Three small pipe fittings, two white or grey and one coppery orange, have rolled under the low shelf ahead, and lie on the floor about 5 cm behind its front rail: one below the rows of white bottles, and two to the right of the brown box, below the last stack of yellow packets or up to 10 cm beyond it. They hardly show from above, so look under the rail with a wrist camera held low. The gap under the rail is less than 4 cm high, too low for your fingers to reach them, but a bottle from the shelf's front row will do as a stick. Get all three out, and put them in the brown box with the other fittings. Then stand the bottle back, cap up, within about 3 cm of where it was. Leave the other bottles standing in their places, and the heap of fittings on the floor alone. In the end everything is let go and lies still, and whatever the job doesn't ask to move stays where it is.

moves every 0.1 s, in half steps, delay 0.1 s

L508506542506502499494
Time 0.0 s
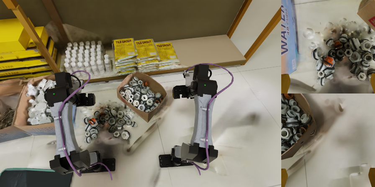C557 R558670361498587549600499506093 L423672351498589545600499505093

L516514583514504500494
L519520620520506501491
L519520638524504499494
L516512644528500500491
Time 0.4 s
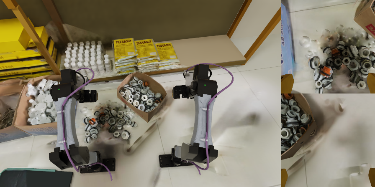C557 R558670361498587549600499506093 L426675361501588547600499500083

L514506643532500501494
L516504644532500501491
L515502646532500501494
L517502648533500499491
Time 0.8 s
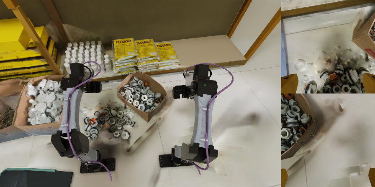C557 R558670361498587549600499506093 L429681381502583556600498498072

L519492650536502499494
L518478654540502500491
L520472654542502500493
L520472654542502500491
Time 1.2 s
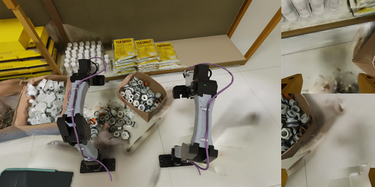C557 R558670361498587549600499506093 L432687401504578562600498496061

L522476653540502500494
L522476645538502499492
L520474638536502499495
L515470607530502500495
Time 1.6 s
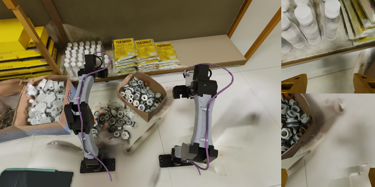C557 R558670361498587549600499506093 L435691422506570572600499493050

L512468583526500500500
L509466550520500499500
L508466531518500499500
L507468523514500500500
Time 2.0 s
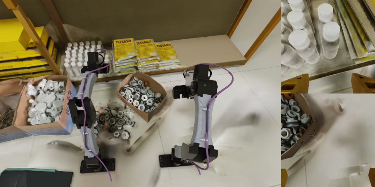C557 R558670361498587549600499506093 L436691432506564576600500492047

L505472521512500500500
L505474519512500500500
L505474519512500500500
L506478517510500499500
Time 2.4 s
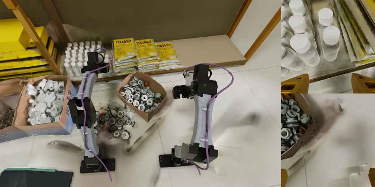C557 R558670361498587549600499506093 L436690433506563578600500492047

L504484513506498499500
L503494507
hold
L496506499
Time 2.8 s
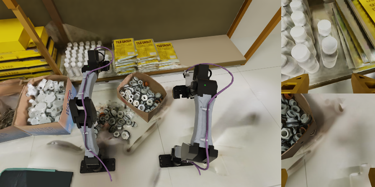C557 R558670361498587549600499506093 L437687435506559580600500492047

L498506500
L498504500
hold
hold
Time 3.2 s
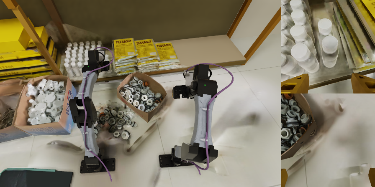C557 R558670361498587549600499506093 L437687435506560580600500493047

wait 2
L501512518502500500500
L505524537506500499500
L508536554508500499500
L510536556508502499500
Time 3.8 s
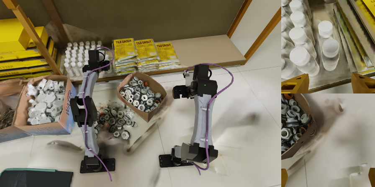C557 R558670361498587549600499506093 L436690438506559581600500493047

L512518544508502499500
L509502536510502499500
L508494531510500499500
L508496531508500499500
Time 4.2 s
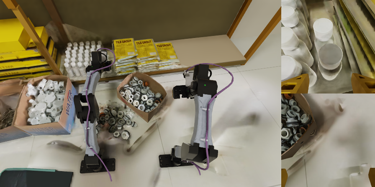C557 R558670361498587549600499506093 L437696444506558581600499493047

L507502523
L507508519
L506510515
L506508517
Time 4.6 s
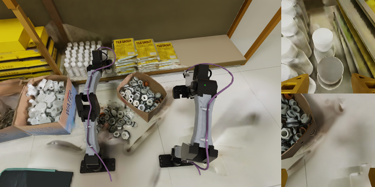C557 R558670361498587549600499506093 L438696448506555583600499493047

L506514515
L506516513
L505518507
L506516501
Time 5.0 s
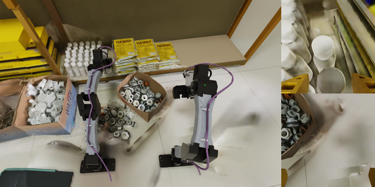C557 R558670361498587549600499506093 L438696452506554584600500493047

L505512497
L505510497
L505510497
L505510497
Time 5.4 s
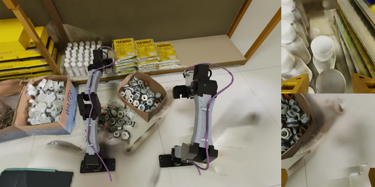C557 R558670361498587549600499506093 L438696452506554584600500493047

L503512496
L500510498
L500506498
hold
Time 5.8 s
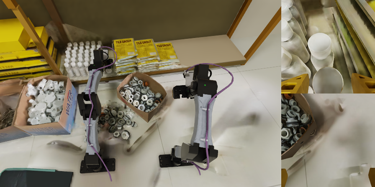C557 R558670361498587549600499506093 L439698452506555583600499493047

hold
hold
L500500500500500500495
L500500500500500500495
L500500500500500500495
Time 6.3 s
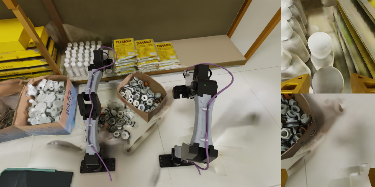C557 R558670361498587549600499506093 L439698451506555583600499493043

L500500500500500500495
L500500500500500500495
L500500500500500500495
L500500500500500500495
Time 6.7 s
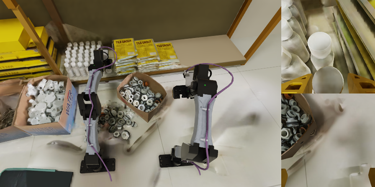C557 R558670361498587549600499506093 L439698451506555583600499493036

L500500500500500500495
L500500500500500500495
L500500500500500500495
L500500500500500500495
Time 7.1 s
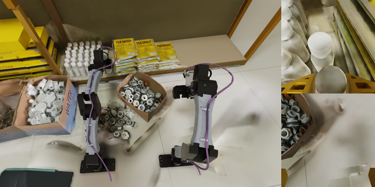C557 R558670361498587549600499506093 L439698451506555583600499493029

L500500500500500500495
L500500500500500500495
L500500500500500500508
L503480482
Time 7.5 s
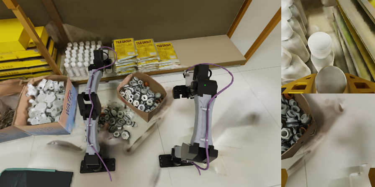C557 R558670361498587549600499506093 L439698451506555583600499493028

L503462462
L505462434
L509464408502502500500
L510462404
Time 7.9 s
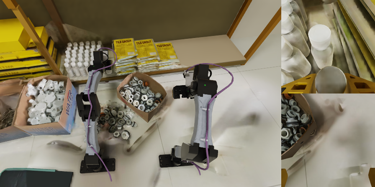C557 R558670361498587549600499506093 L439698446506557582600499493028

L505464410514506500500
L498468415520508499500
L496468419524510499500
L497484425531516496500
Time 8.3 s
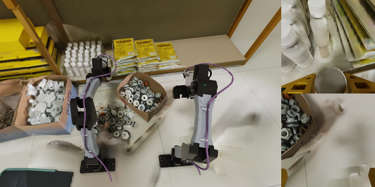C557 R558670361498587549600499506093 L439699431506557582600500493028

L500498431537524495500
L497484451541524498500
L497476492547524497500
L504468527555524498500
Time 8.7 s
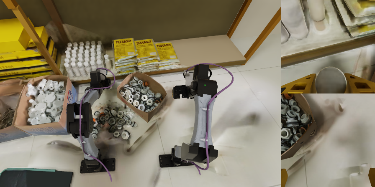C557 R558670361498587549600499506093 L439711418512555582599497487028

L508464531551522499500
L506500529540520500500
L504528525530518500500
L504538517526516500500
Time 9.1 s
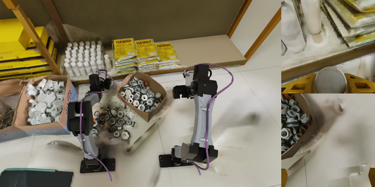C557 R558670361498587549600499506093 L439712422519540590598497481028

L501538508520512501500
L497524492516510502500
L495526479508508503500
L489534462499508504500
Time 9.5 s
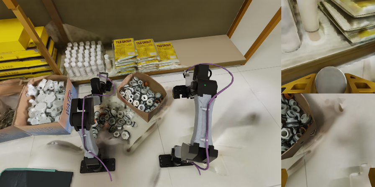C557 R558670361498587549600499506093 L440718425522533592597498478028

L486542454493508505500
L482550443487506506500
L481558433483506508500
L480564426479504507500
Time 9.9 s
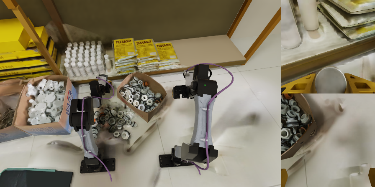C557 R558670361498587549600499506093 L439719421523530592597499476028

L480568426477504507500
L480570428475504506500
L480570428473502506500
L480574428471502506500
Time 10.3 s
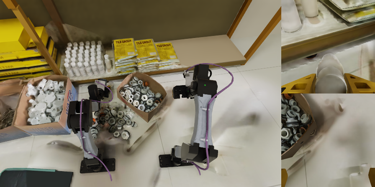C557 R558670361498587549600499506093 L437724414523535591597500475028

L480574428471502508500
L486574439469502508500
L491572448469504508500
L500562472469504508500
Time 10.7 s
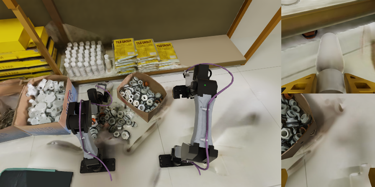C557 R558670361498587549600499506093 L435732408522544587597500475028

L504560486471504508500
L505548495475504506500
L504540501479502505500
L506534501483502506500
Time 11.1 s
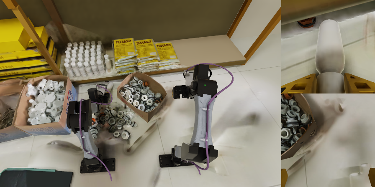C557 R558670361498587549600499506093 L435737408522552583597499475028

L507526505485504506500
L506522501487504504500
L506518501489504505500
L506516503491502505500
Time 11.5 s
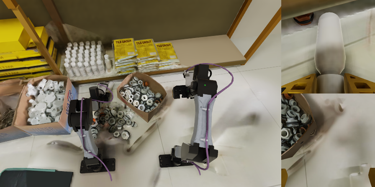C557 R558670361498587549600499506093 L436739410522556580597499475028

L507512507491502505500
L507510509491504505500
L503508505493504503500
L502508500495504503500
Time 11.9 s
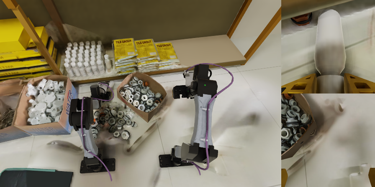C557 R558670361498587549600499506093 L436739412521558579597499475028

L503508494
L501508494
L501508494
L501508494
L501508494
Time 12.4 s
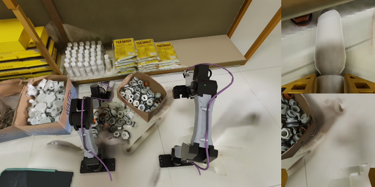C557 R558670361498587549600499506093 L436740412521558578597499475028

L501508496
L501506496
L500504498
hold
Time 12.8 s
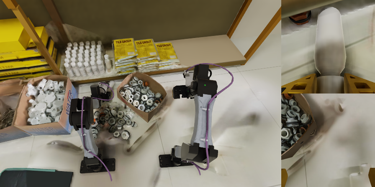C557 R558670361498587549600499506093 L436740412521559578596500474028

hold
hold
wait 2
L501500506492496501490
L503502510481490503490
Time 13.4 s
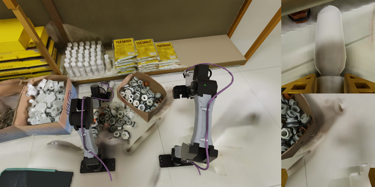C557 R558670361498587549600499506093 L436741412521560577596500474028

L506502525486484502490
L512504532490478501490
L510506540496474497490
L510504546501472496490
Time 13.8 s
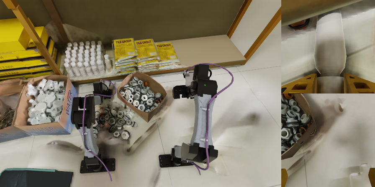C557 R558670361498587549600499506093 L439740417517564575597501477027

L506502553503464496490
L504500559503458494490
L488498553503450494490
L472496540505446495490
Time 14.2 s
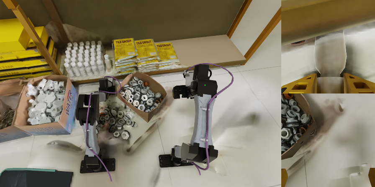C557 R558670361498587549600499506093 L442741426507563577599501490027

L443494518503440496490
L421494505503436496490
L416494496503436496490
L420494495505436497490
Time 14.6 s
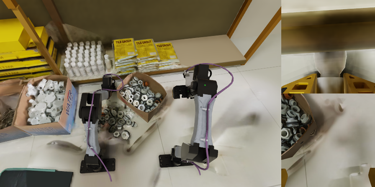C557 R558670361498587549600499506093 L438741429489564576599501514027

L433492490504438499490
L438492485506440499490
L433492476506438499490
L423492473506436499490
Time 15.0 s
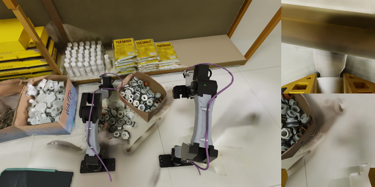C557 R558670361498587549600499506093 L429741427469564571592501539027

L427492471506436499490
L433492472506438499490
L438490471506438501490
L436492467506438501490
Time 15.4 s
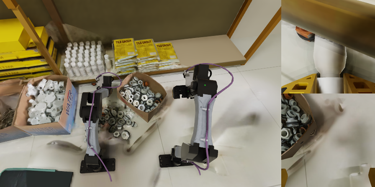C557 R558670361498587549600499506093 L422741424453564560580501561027

L438492465506436501490
L441492463506436501490
L441492461506438503490
L442492453503438505490
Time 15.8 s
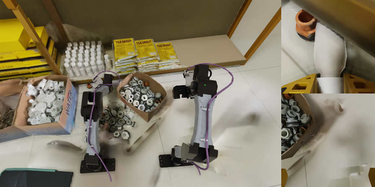C557 R558670361498587549600499506093 L416741422440564547562500579027

L440494437503452505490
L440494425503466507490
L470490431503478508490
L500480441503484508490
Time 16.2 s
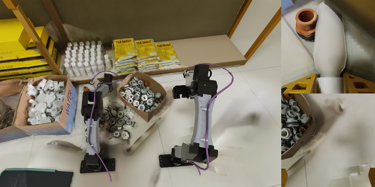C557 R558670361498587549600499506093 L412741417432563537547499588027

R487502506506486501500 L525460453505508511490
R474506514512472502500 L537442451504530515490
R461508521518458505495 L547422454506550517490
R454502524523452505495 L549402481514560516490
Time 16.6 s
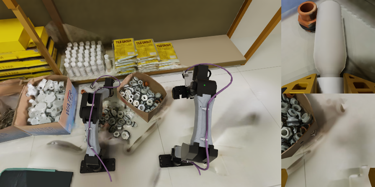C557 R558672362495587549599499512092 L415741406431562538552506585027

R452492525529448506494 L552388501522566515490
R450490527531446507500 L555382508526568514490
R448490527531446509495 L562382507524570514490
R443490528531444509500 L564386503522572513490
